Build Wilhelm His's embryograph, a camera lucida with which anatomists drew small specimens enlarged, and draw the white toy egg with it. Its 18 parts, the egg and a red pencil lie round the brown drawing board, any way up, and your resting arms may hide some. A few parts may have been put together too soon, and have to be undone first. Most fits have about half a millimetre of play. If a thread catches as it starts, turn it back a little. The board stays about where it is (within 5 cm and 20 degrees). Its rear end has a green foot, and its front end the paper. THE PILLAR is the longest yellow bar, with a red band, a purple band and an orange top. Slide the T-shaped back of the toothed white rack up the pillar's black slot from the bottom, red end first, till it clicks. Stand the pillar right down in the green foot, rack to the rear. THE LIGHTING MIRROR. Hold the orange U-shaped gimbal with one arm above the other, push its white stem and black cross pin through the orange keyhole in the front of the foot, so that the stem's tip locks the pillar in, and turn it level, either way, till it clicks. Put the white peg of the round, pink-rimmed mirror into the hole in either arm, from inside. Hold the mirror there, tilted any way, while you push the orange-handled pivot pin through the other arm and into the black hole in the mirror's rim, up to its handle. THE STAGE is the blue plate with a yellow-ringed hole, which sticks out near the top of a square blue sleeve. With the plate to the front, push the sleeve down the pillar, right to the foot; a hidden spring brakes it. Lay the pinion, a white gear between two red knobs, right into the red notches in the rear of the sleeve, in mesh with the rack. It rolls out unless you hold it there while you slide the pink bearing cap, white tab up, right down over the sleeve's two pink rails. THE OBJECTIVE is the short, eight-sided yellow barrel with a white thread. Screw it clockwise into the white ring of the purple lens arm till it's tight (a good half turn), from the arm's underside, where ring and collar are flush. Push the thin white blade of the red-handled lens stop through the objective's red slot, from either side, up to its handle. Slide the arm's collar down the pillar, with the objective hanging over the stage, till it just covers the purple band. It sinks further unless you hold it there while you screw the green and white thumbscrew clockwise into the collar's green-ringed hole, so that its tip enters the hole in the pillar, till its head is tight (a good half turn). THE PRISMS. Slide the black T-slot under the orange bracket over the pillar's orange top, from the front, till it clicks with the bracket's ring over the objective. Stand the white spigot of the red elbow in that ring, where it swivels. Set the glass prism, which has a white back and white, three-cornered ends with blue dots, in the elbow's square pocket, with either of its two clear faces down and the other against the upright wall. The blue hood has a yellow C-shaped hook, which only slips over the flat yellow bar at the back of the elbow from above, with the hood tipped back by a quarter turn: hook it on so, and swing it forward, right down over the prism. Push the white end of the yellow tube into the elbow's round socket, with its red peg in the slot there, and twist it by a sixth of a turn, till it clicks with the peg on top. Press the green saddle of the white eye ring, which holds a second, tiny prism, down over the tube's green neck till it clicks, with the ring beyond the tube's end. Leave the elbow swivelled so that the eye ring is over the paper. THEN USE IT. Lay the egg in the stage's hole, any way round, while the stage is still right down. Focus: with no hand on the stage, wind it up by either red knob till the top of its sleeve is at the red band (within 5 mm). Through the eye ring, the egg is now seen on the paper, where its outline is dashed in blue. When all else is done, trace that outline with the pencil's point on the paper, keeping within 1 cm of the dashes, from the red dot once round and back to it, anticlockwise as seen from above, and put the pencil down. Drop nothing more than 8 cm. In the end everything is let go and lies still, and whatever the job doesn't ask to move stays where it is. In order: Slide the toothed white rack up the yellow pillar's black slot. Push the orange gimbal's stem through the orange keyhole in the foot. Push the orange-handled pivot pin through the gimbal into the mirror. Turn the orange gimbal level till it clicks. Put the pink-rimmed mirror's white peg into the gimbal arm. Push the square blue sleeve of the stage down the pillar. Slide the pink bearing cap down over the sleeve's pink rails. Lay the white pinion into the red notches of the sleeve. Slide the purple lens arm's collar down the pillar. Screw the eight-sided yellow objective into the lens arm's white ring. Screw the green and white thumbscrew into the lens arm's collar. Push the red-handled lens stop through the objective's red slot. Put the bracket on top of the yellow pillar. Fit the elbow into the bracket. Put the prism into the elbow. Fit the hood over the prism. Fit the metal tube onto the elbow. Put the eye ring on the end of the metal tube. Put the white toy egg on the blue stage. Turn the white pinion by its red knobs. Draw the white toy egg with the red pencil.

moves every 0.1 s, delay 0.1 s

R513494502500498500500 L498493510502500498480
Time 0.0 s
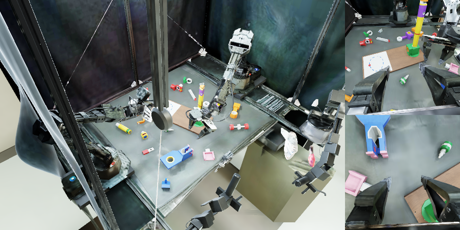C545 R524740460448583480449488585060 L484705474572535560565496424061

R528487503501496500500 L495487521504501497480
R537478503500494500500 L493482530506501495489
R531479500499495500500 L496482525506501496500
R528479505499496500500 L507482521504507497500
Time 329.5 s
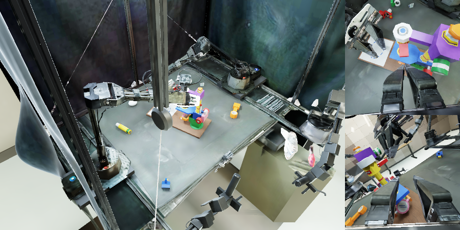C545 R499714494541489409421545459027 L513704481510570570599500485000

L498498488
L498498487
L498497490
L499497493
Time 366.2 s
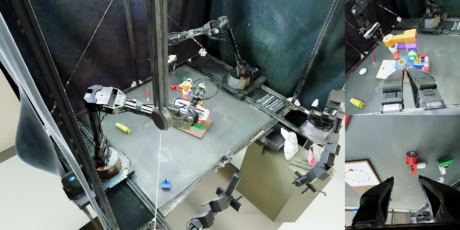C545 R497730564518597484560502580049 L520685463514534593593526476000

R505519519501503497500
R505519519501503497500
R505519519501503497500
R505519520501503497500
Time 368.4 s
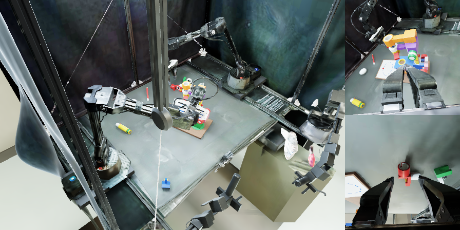C545 R499741569521596484562499578049 L520685463514534593593526476000

R502512495
R502510495
R502509495
R501508495
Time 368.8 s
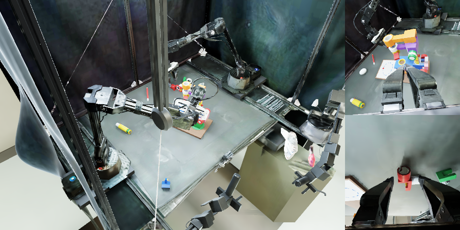C545 R500745569521597484562499578049 L520685463514534593593526476000

R501509495
R500506495
R500505495
R501506495
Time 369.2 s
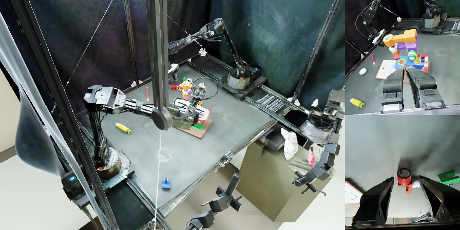C545 R500748568521597484562499578049 L520685463514534593593526476000

R502507496
R502507495499498500500
R501504496
R500502496
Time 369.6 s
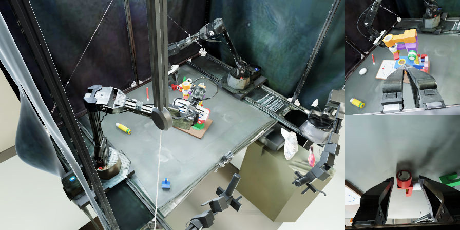C545 R501750568521596484562499579049 L520685463514534593593526476000

R500500497
R499499497
R499499496
R499499497
hold
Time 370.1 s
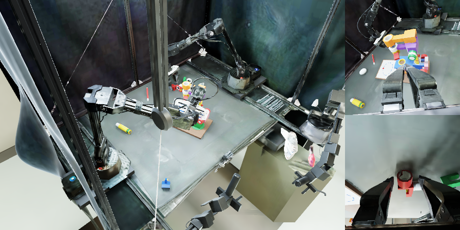C545 R501750567521596484561500579049 L520685463514534593593526476000

hold
hold
R499499500500500500460
R500500500500500500460
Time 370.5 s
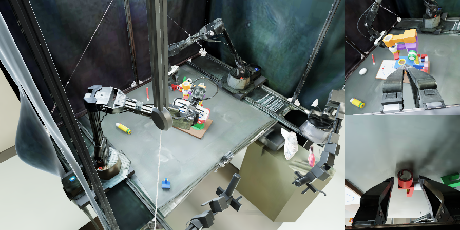C545 R501750567521596484561500579042 L520685463514534593593526476000

R500500500500500500465
R500499500500500500472
R500499500500500500472
R500500500500500500472
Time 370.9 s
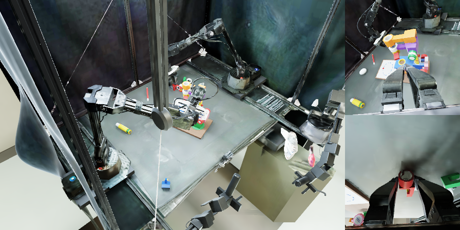C545 R501750567521596484561500579029 L520685463514534593593526476000

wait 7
R501487502
R503473503500501499490
R498456504497503503490
R491444505493505508490
R487445506489508513490
